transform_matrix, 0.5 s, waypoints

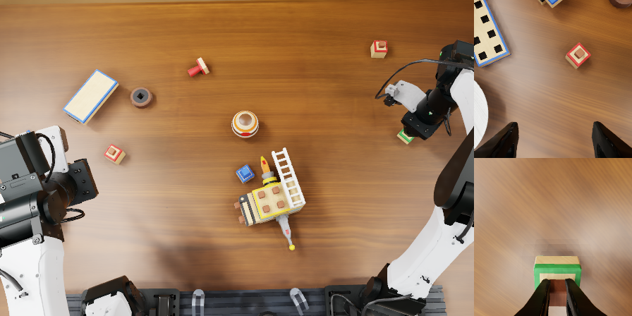R 371 -374 42, -3 2 -100, 70 -72 -4, 13. L 232 327 194, 48 13 -87, 28 -96 1, 51. Camera 33 30 903, 31 0 -95, -2 -100 0
right matrix: 0.717 0.697 -0.032 0.371 0.697 -0.717 0.021 -0.374 -0.008 -0.038 -0.999 0.042; gripper: 0.013
left matrix: 0.835 0.277 0.477 0.232 0.244 -0.961 0.131 0.327 0.494 0.007 -0.869 0.194; gripper: 0.051

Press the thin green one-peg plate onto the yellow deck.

right matrix: 0.856 0.516 0.013 0.343 0.516 -0.856 0.034 -0.184 0.029 -0.023 -0.999 0.132; gripper: 0.000
left matrix: 0.835 0.276 0.475 0.232 0.244 -0.961 0.130 0.327 0.493 0.007 -0.870 0.194; gripper: 0.052
